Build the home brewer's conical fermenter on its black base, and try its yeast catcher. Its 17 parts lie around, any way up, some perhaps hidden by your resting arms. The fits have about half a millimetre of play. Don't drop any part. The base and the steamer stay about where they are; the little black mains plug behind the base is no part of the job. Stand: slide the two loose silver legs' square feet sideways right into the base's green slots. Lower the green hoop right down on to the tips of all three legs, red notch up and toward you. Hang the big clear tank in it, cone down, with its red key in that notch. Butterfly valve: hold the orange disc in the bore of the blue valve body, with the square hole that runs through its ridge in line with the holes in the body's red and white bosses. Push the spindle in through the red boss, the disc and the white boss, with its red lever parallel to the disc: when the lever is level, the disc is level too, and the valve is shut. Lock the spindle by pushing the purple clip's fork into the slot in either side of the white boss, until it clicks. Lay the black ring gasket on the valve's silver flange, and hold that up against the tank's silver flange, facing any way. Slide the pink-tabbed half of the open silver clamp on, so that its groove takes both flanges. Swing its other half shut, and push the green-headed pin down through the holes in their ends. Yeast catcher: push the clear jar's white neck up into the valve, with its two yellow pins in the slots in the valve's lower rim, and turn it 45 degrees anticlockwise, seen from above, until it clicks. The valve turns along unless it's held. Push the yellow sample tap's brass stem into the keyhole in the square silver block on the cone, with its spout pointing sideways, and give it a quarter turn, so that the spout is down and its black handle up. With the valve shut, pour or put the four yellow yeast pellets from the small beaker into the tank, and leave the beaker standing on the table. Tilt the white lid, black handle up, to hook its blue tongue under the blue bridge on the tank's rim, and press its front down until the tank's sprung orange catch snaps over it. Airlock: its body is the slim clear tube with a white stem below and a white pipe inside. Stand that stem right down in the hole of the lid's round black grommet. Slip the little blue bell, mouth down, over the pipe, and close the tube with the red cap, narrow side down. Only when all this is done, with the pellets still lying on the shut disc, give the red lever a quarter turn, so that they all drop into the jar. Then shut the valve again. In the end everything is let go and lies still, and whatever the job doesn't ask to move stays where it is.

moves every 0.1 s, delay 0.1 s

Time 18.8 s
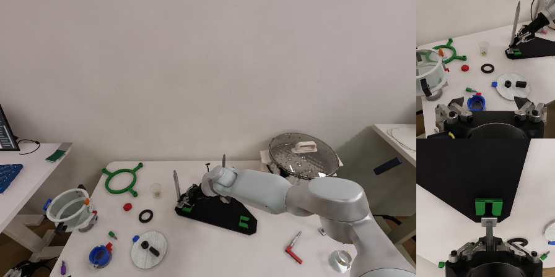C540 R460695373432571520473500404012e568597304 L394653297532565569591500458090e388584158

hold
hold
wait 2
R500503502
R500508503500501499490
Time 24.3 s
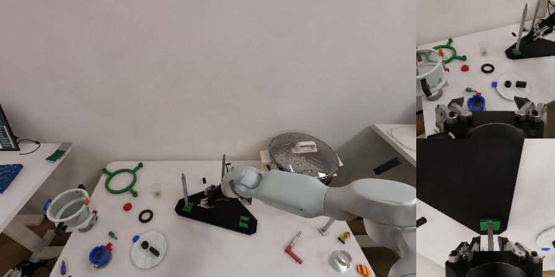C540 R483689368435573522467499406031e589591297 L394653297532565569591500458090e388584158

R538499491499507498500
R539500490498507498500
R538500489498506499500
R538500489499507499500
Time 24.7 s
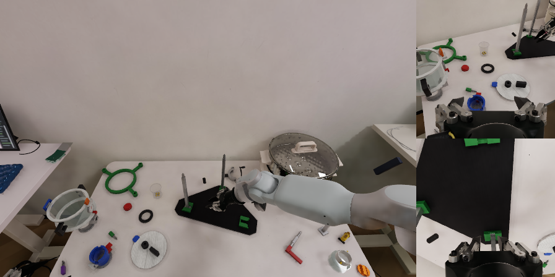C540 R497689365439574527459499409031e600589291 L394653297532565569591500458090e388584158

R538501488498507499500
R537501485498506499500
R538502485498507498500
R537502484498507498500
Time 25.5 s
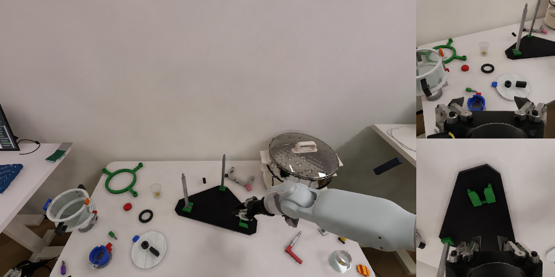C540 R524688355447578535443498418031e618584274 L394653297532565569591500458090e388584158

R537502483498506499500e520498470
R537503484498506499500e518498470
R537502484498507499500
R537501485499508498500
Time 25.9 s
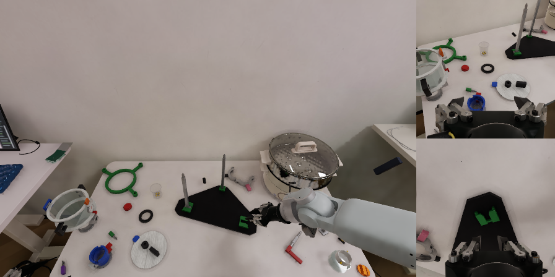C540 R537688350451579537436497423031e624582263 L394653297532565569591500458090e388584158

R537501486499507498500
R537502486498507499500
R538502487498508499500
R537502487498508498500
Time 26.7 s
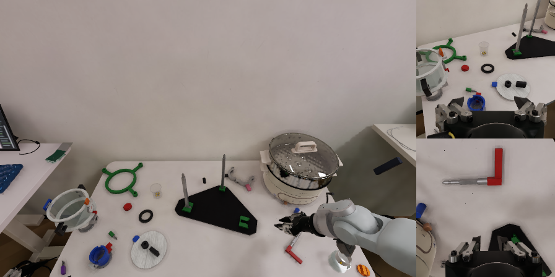C540 R565687342464582544421498438031e632576245 L394653297532565569591500458090e388584158

R538501488497509499500
R538501489498508498500
R538501490499508498500
R538501490498507498500
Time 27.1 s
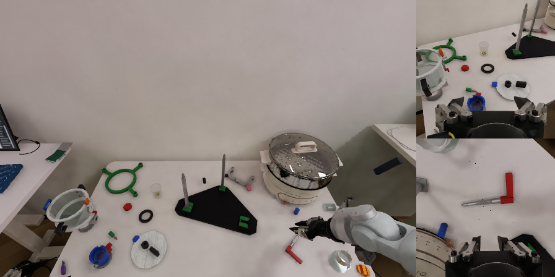C540 R579687339470584545415498447031e634573238 L394653297532565569591500458090e388584158

R538502490498507498500
R539501492499507498500
R540500493499507499500
R539501494499506499500
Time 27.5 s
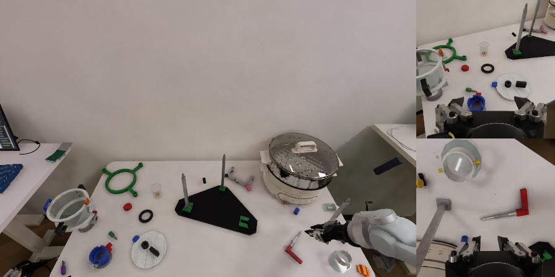C540 R593687336476585546411499455031e635571232 L394653297532565569591500458090e388584158

R540501495499506499500
R537500495499505499500
R534500496499505498500
R525500498499504499500
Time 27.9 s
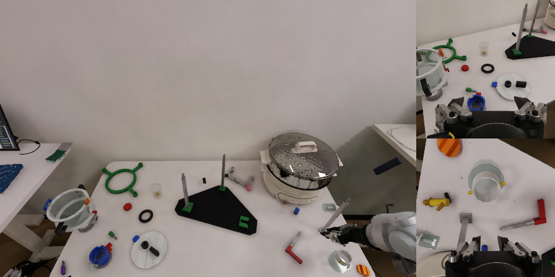C540 R607688334480586546408500462031e635570228 L394653297532565569591500458090e388584158

R517500504
R513499508
R510499510500501499500
R507500509
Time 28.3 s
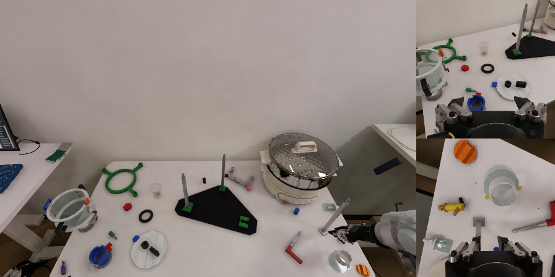C540 R613687337482587546407500464031e635570229 L394653297532565569591500458090e388584158

R505500508
R505500506
R505500506500501500500
R505500506
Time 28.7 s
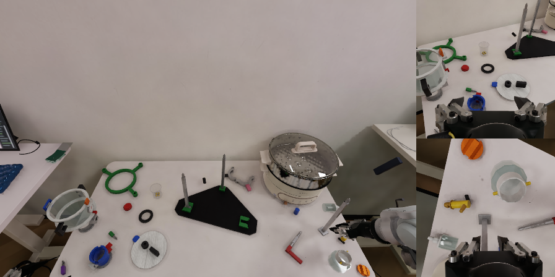C540 R615687339483587546406500465031e635570231 L394653297532565569591500458090e388584158

R504500506
R502500503
hold
hold
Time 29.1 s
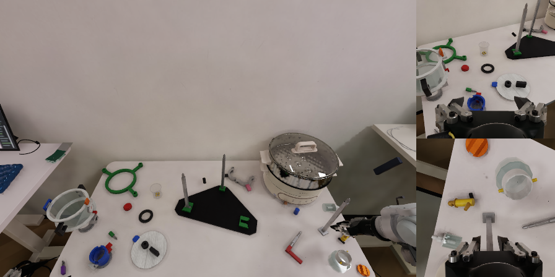C540 R616687340483587546406500465031e635571232 L394653297532565569591500458090e388584158

hold
R498507504500499500500
R496513507500498500500
R495516506500497500500
R496515503499497500500
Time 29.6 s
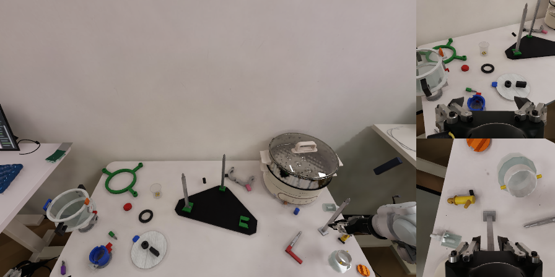C540 R615690343482586547407500463031e634572235 L394653297532565569591500458090e388584158

R498512502
R498510503
R498510502
R498509501
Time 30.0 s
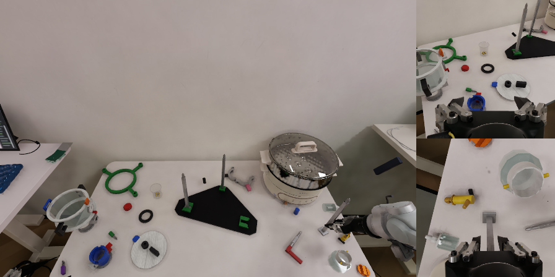C540 R614694345481587546408500462031e634574239 L394653297532565569591500458090e388584158

R499509501
R499508501
R500506499
R500504498
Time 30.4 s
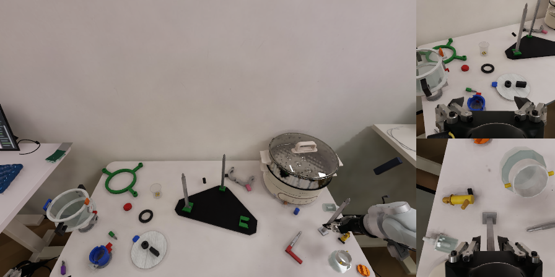C540 R614696346481587546408500462031e633574241 L394653297532565569591500458090e388584158

R500502498
R500502498
R500502498
R500502498
hold
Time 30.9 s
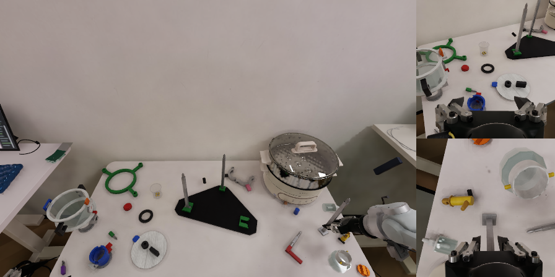C540 R614696345481587546408500462031e633575241 L394653297532565569591500458090e388584158

hold
hold
R500500500500500500468
R500500500500500500468
R500500500500500500478
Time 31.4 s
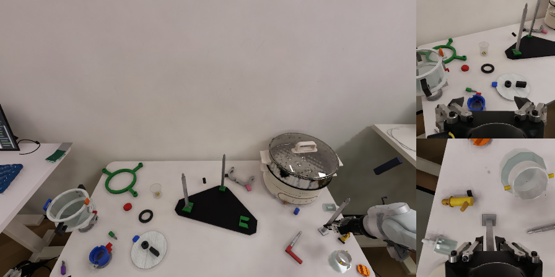C540 R614696345481587546408500462012e633575241 L394653297532565569591500458090e388584158

R500500500500500500488
R500500500500500500488
R500500500500500500488
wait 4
R500491500 L515498504496500497500
R500483500 L529495508492500493500
R500477503 L536492512493500492500
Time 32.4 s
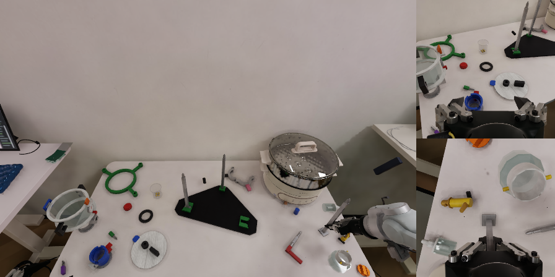C540 R614695344481588545408500462012e633574240 L399653297534568565591493459090e385584161

R495478505502502500490 L535493512493500493500
R489480504502503500490 L537493511493500492500e473490522
R485483503501503500490 L535492511494500493500e471484524
R480488504501505500490 L534497507491500493500
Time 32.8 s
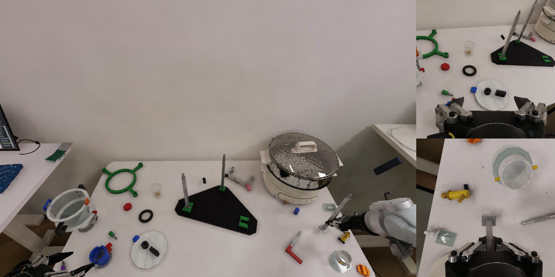C540 R611688345483587546406500465012e634572237 L413650302541570558590479462090e376584169

R473492505501507500490 L536496508491500492500
R469495503500506501490 L535493511493500493500e473487532
R467498502500505501490 L534495509493500493500e471480536
R468501502500506500490 L535496508492500493500
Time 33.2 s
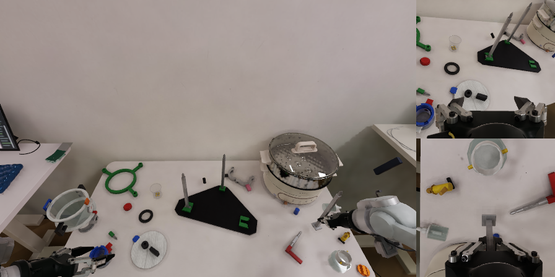C540 R602686347489587548403501476012e634573238 L427648306548572550587464467090e366580182

R468502502500505501490 L533496508492500493500
R467501503500505501490 L534495509493500492500e478485542
R468501503501507500490 L535495510492500492500e478479547
R465501503501506501490 L531498508492500494500
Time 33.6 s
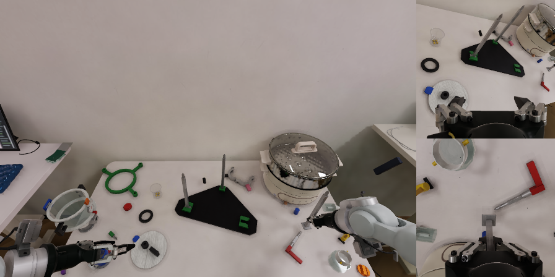C540 R592687348495587549401501487012e633575243 L441646309556571542583451473090e358574198

R464502502500505501490 L531496509492500494500
R466501503500506501490 L533495510492499492500
R465500503500506501490 L531495510493499493500
R465501503500506501490 L531497509492499493500
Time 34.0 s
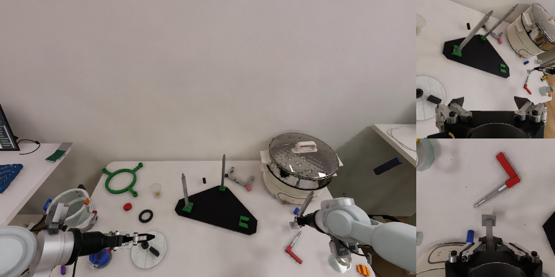C540 R580688348499587549400501497012e630579250 L454644313563569535577439480090e353568218

R464501503501506501490 L533496510492500493500
R465501503501506500490e489519520 L531497510493500493500
R465501502500506500490e487520520 L530496511493499493500
R463502502500506502490 L532497510491499492500
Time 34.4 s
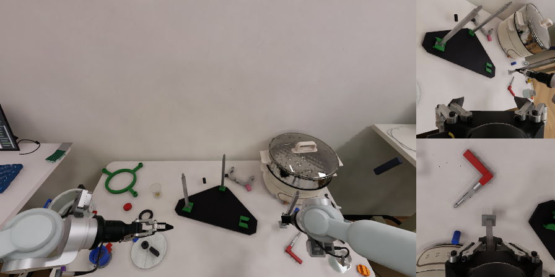C540 R569689349505587550400502508012e626585258 L468642317570565528570429489090e353562237

R464502502500506502490 L531497509492499493500
R465502503500506501490 L531497510493499493500
R465501503500506500490 L532496510492499493500
R468501503501506500490 L529497510493500494500
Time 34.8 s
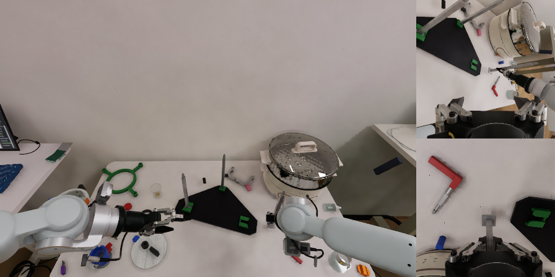C540 R557690350510587549402501518012e620591266 L481640320577560522562421499090e357557253

R477500503501503501490 L518498507496500496500
R482501502500502501490 L514499506496499496500
R486500503500504500490 L515498505496499496500
R484500503500503501490 L515498505497500497500
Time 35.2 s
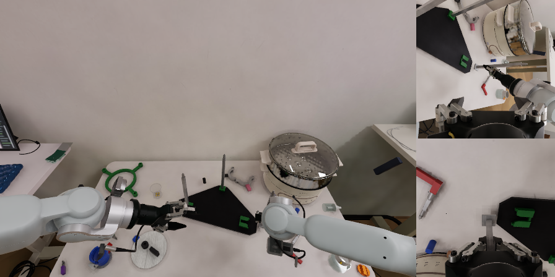C540 R550691350513587548403501524012e615595272 L489639322580557518557418504090e361556263

R485500503500502501490 L512498504497500497500e504507510
R491499503 L509498504498499497500e502508506
R491499502501501500490 L508499503498499498500
R492499502501502500490 L508499502498500498500
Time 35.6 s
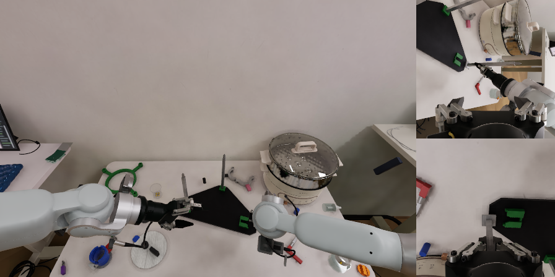C540 R546691351514587548404500526012e612597275 L493639323582554517554416508090e363557267

R492500502 L507499503
R492500503500502500490 L506500503498500498500
R494499502 L506499502e501508503
R495499502 L503500501e499508500
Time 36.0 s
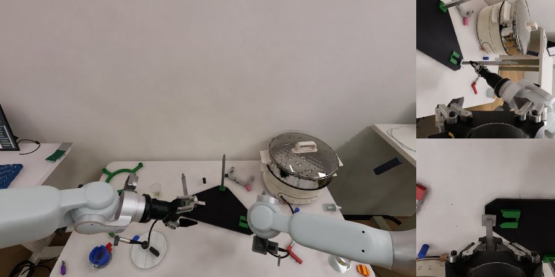C540 R544691351515587547404501529012e610598277 L496638324583553516552415509090e364558269

R498499502
R500499502
R500498502
R499498502
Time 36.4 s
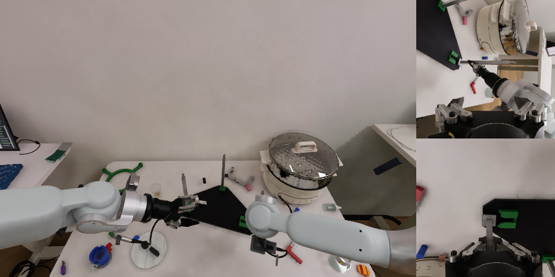C540 R543691351515587547404501529012e609599278 L496638324583553516552415509090e364559269

R500499501
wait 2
R499504502
R497508503500501501490
R497508501
R498506499
R498505499
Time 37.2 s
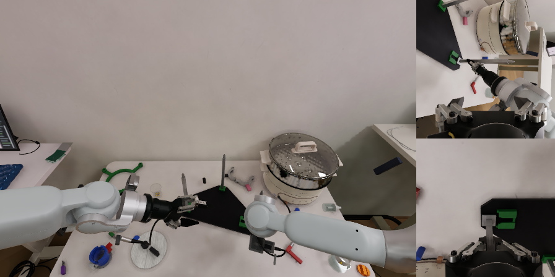C540 R543693352515587547405500530012e608599278 L496638324583553516552415509090e364560269

R496504500
R494503501
R493501501e495496507
R492501501e495495508
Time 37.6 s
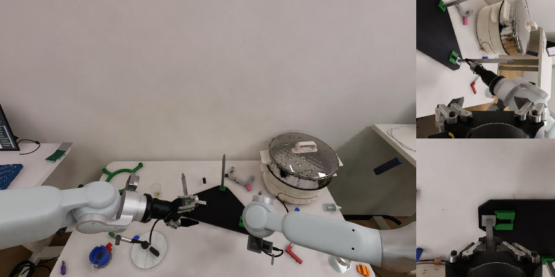C540 R541694352515587547405500531012e607600279 L496638324583553516552415509090e364560269

R493501501
R493501501
R493501501
R494501501
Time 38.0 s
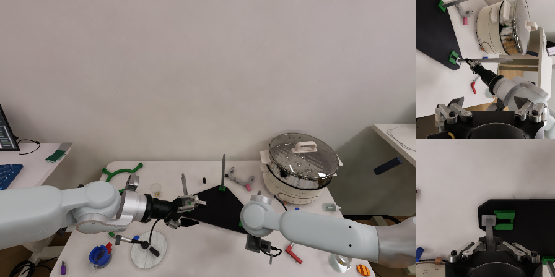C540 R541694353516587547405501531012e607598280 L496638324583553516552415509090e364560269

R494501501
R494501501
R494501501
R494501501
R494501500
R494501500
R494501501
R494501501
R494501500
R498499499
R502498498501498502490
R504498498
R506500499
R502502500
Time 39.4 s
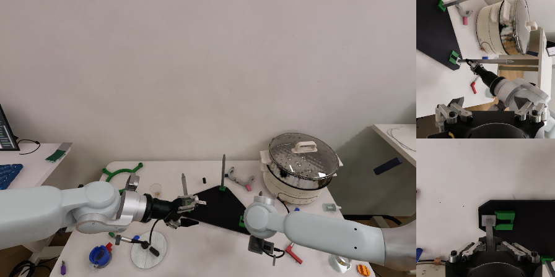C540 R542693352514587548404499529012e608598279 L496638324583553516552415509090e364560269

R498503500
R496503500
R493502501e494497508
R491502501e493497509
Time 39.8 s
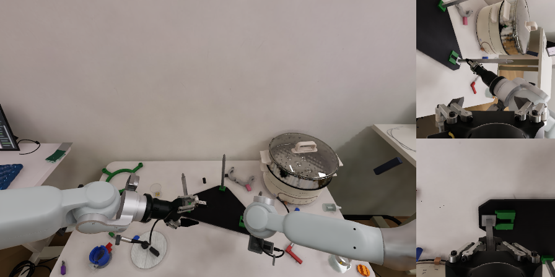C540 R542694353515587548405500530012e608598280 L496638324583553516552415509090e364560269

R491501501
R492501501
R493502500
R493502500
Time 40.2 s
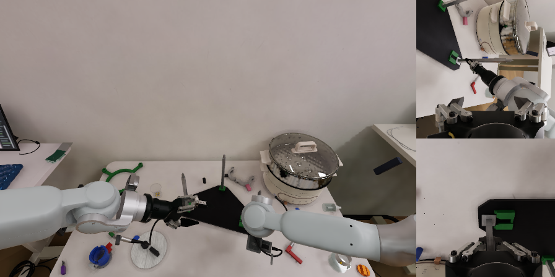C540 R541694353515587548405500530012e607597281 L496638324583553516552415509090e364560269

R493501500
R493501500
R493502500
R493502500
R493501500
R493502500
R493502500
R493501500
R493502500
R493502500
R498499499
R502498498
R503497497
R504500499
R502503500
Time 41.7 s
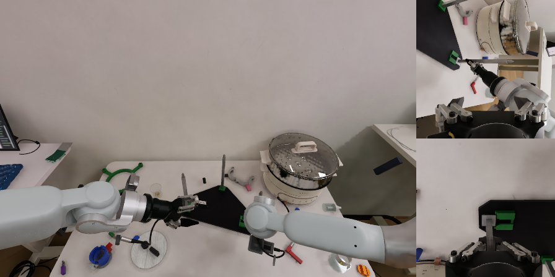C540 R542693352514587548404499529012e608596280 L496638324583553516552415509090e364560269

R499503500
R496503500
R493502501
R492502501
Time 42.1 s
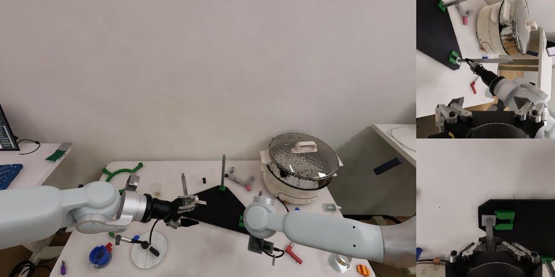C540 R541694353514586548404499529012e607596281 L496638324583553516552415509090e364560269

R492502501e495496507
R493502501e496496506
R493502501
R493502500
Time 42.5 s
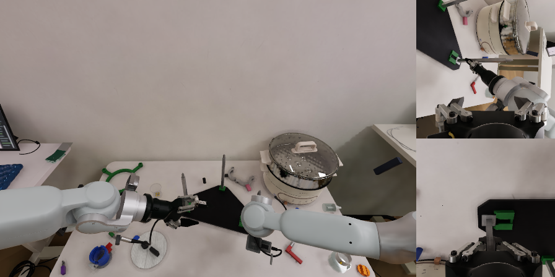C540 R541694353515587548405500530012e607596282 L496638324583553516552415509090e364560269

R493502500
R493502500
R493502500
R493502500
R493502500
R493502500
R493502500
R493502500
R493502500
R493502500
R494501499501498501490
R495501499501497501490
R494501499
R493501499
